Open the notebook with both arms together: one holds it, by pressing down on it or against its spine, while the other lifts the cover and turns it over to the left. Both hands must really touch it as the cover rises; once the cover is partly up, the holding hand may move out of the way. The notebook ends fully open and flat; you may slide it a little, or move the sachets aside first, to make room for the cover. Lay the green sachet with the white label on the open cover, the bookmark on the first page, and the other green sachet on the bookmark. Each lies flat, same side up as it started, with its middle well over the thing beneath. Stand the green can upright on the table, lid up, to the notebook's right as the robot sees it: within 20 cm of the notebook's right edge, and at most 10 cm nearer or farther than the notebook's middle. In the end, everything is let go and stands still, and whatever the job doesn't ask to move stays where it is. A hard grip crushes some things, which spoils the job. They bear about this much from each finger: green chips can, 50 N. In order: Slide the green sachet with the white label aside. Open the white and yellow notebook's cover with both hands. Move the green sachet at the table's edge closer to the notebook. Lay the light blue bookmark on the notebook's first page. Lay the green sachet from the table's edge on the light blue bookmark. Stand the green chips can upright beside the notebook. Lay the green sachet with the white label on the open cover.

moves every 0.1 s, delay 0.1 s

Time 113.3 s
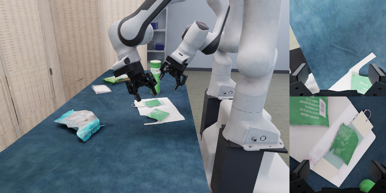C522 R527581494460589522426455550085e617451541 L503583444541588477427547549085e573457437

done
